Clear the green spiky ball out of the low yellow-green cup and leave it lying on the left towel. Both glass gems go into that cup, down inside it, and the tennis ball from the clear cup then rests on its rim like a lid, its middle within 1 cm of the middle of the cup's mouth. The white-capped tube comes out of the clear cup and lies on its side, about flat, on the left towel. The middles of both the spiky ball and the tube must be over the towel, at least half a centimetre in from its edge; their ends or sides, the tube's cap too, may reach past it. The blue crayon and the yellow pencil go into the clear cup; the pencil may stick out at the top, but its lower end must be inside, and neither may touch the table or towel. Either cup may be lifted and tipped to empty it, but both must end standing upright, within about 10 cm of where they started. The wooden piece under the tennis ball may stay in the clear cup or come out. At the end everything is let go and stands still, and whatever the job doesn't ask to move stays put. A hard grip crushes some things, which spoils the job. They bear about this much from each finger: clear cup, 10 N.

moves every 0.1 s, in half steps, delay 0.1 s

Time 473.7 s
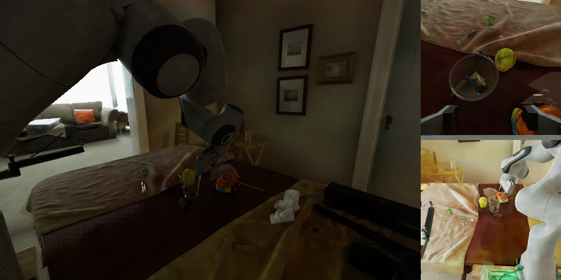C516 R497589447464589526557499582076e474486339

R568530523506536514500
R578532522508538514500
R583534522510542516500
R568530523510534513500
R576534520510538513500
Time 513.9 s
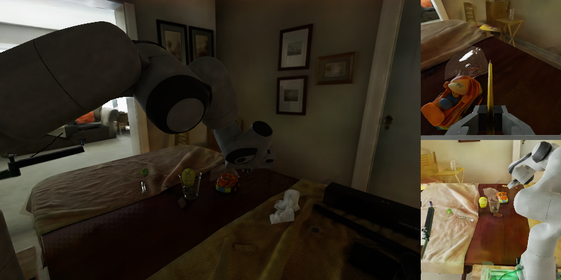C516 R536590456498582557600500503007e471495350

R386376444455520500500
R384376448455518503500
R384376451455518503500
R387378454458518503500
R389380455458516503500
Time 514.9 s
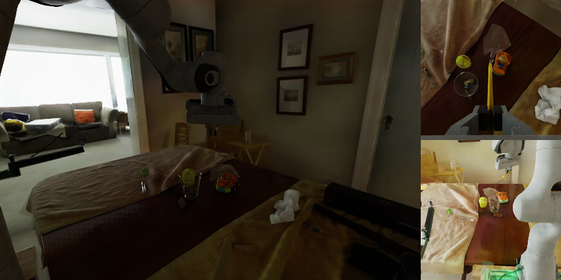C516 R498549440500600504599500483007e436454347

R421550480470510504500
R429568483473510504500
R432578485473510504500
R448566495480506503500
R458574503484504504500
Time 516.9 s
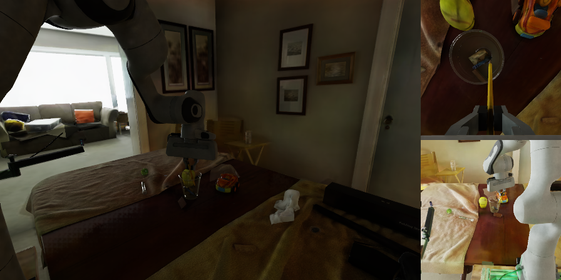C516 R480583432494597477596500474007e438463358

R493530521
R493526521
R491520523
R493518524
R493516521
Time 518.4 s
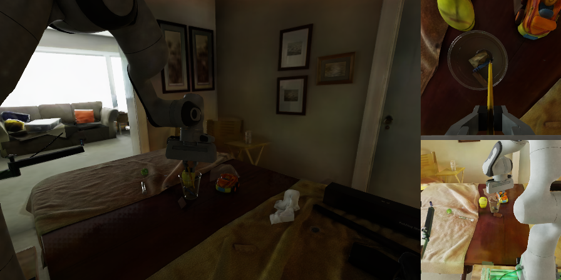C516 R479586434494597478597500474007e438464360

R500506508
R501502504
hold
hold
hold
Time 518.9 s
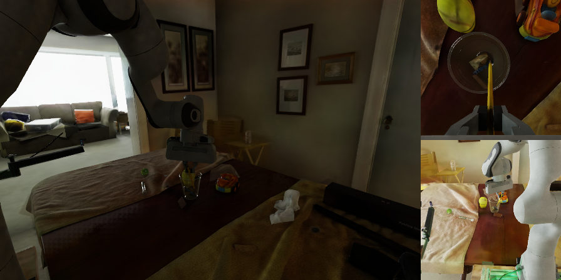C516 R479587435494597478597499474007e439465361

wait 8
R499500499500500500514
R499500499500500500514
R499500499500500500509
hold
hold
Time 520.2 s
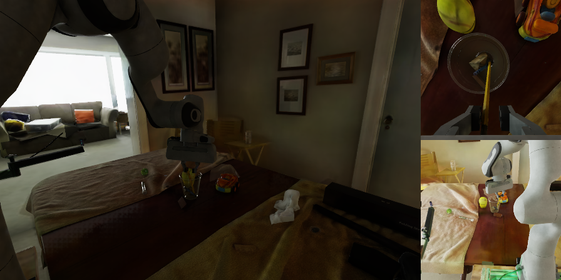C516 R479587435495597478597499474018e439465360

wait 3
R501466504
R501430510503500500500
R504384513507500499540
R501346510514500497540
R499344501517500497540
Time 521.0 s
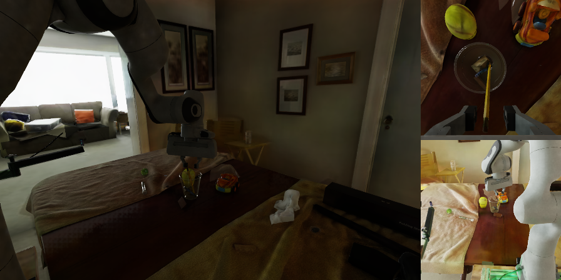C516 R481577438496598481597498474054e437462358

R492356491518500499524
R483406483513498501512
R479452479508498506500
R478484477506498509500
R479498481504498510500
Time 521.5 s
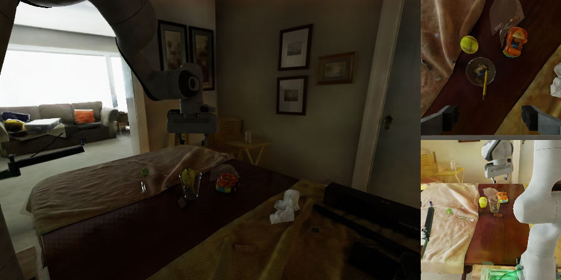C516 R482559439501599487596495473077e433455350

R482500484504498510500
R483496489504498510500
R483494491506498509500
R483492491506498509500
R483492491506498509500
R483494491506498509500
R483494491506498509500
R483494491506498509500
R486492491506498509500
R486492491506498509500
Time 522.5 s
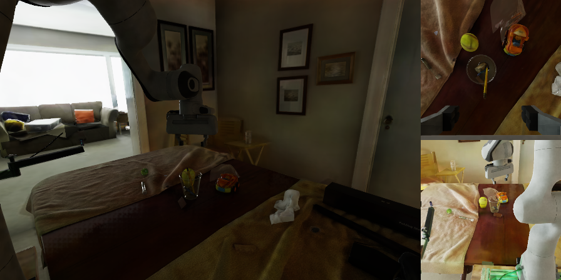C516 R481560438500599487596496474077e432454350

R487492490504498507500
R489492491503498506500
R489492491503500506500
R489490491503500506500
R489490491503500506500
R489490491503500506500
R489490491503500506500
R489490491503500506500
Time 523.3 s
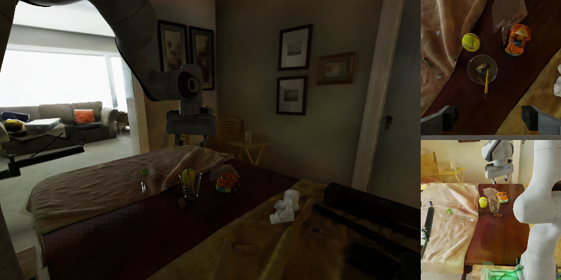C516 R481560438499599488596498474077e432454350

R490492490
R493492490
R496496493
R499498496
hold
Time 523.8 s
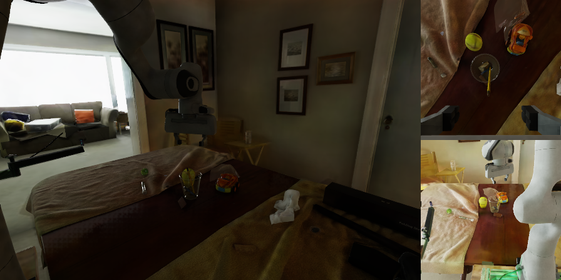C516 R480559437497599489596500474077e432453349

hold
hold
hold
hold
hold
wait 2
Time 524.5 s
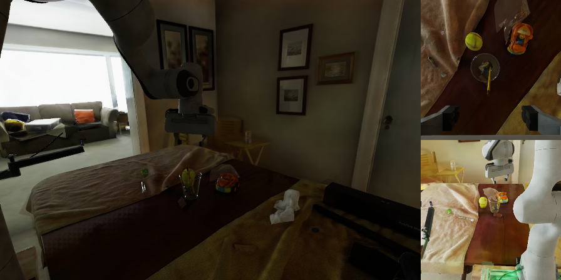C516 R480559437497599489597500474077e432453349

hold
hold
hold
hold
hold
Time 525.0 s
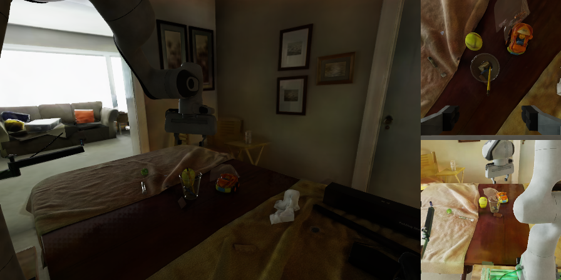C516 R480559437497599489597500474077e432453349

hold
hold
hold
hold
hold
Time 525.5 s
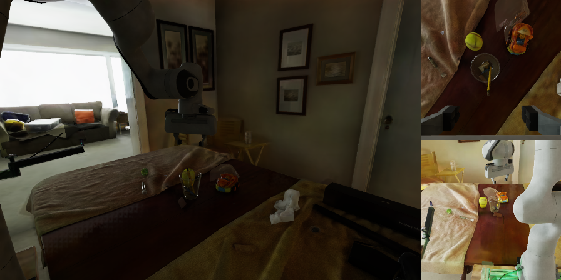C516 R480559437497599489597500474077e432453349

hold
hold
hold
hold
hold
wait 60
done
